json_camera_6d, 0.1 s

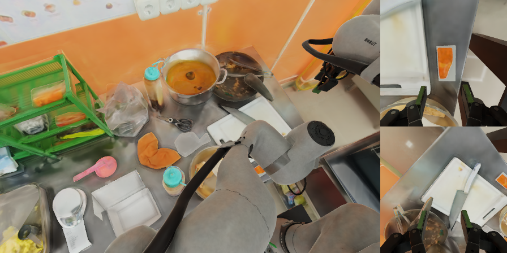R 460 -153 702, 0 42 91, -39 84 -38, 58. L 303 151 768, -1 40 92, 52 79 -33, 59. Camera 878, 0 -41 -91
{"right": {"position": [0.460, -0.153, 0.702], "rotation": [0.923, 0.352, -0.157, -0.386, 0.839, -0.385], "gripper": 0.058}, "left": {"position": [0.303, 0.151, 0.768], "rotation": [0.853, -0.475, 0.217, 0.522, 0.785, -0.332], "gripper": 0.059}}

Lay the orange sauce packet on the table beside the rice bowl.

{"right": {"position": [0.460, -0.153, 0.702], "rotation": [0.923, 0.352, -0.155, -0.385, 0.839, -0.385], "gripper": 0.058}, "left": {"position": [0.305, 0.137, 0.726], "rotation": [0.852, -0.476, 0.218, 0.524, 0.775, -0.354], "gripper": 0.060}}
